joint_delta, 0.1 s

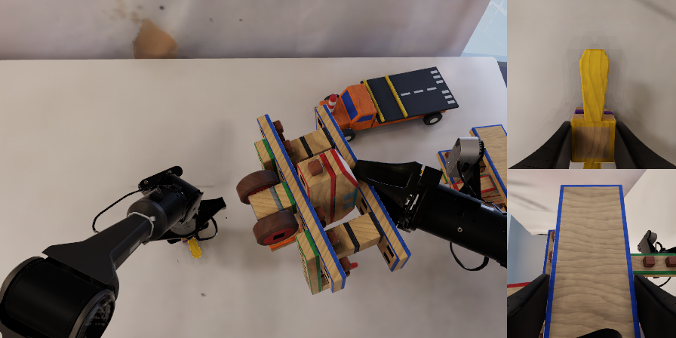R joints 5 64 -45 92 60 -19, 261 -95 348, 47 87 -10, 5 -14 -99, 63. L joints -25 104 -59 9 42 -57, 320 181 33, 16 8 -98, 43 -90 -1, 31. Camera 10 47 845, 48 0 -88, -1 -100 0

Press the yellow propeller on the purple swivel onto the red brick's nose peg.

R503500502496496496459 L501506501499502501469
